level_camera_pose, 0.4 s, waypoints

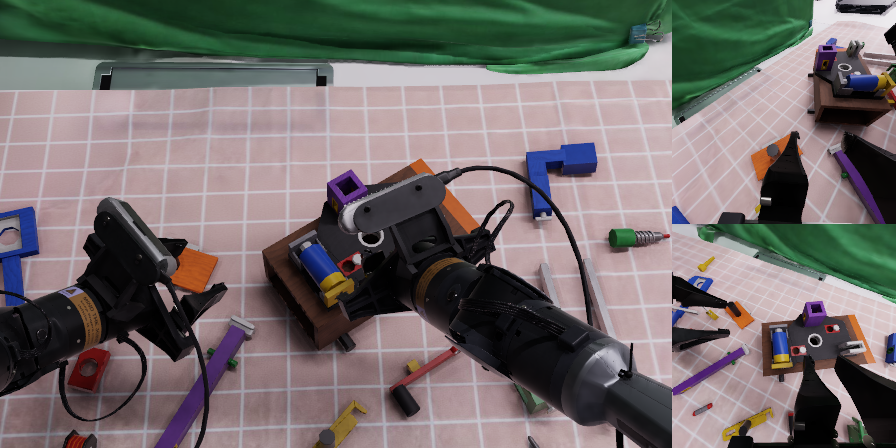R 47 729 381, -30 73 61, 89 -2 46, 34. L -141 771 385, 60 54 59, 65 10 -75, 53. Camera 861, 0 87 49, 100 0 0
R512682345470573561589498546034 L465693346560554559565510425053

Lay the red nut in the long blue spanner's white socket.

R554692345498592538598494520033 L441695343515569571584529454054
